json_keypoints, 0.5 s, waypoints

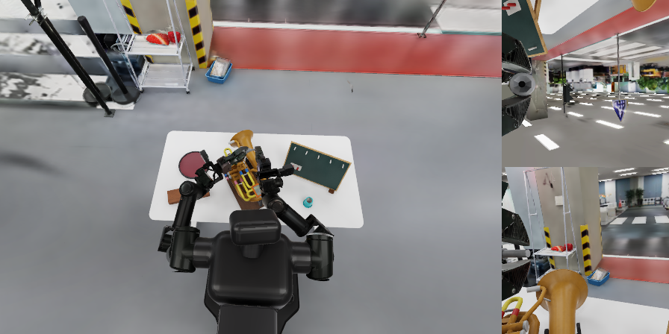R 544 2 300, 90 28 -34, -34 -3 -94, 19. L 539 49 299, 65 -76 0, -3 -2 100, 29. Camera -147 -10 1415, 47 3 -88, 5 -100 -1
{"right": {"points": [436.6, -31.9, 340.4, 551.1, 2.8, 318.3, 537.6, 1.4, 281.4]}, "left": {"points": [461.1, 140.7, 298.9, 538.3, 48.8, 323.3, 539.6, 50.0, 274.1]}}

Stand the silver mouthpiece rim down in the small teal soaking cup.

{"right": {"points": [436.9, -30.9, 340.2, 547.8, 3.5, 308.4, 540.8, 2.8, 289.7]}, "left": {"points": [460.8, 141.2, 299.0, 537.8, 49.1, 331.2, 539.6, 50.7, 266.5]}}
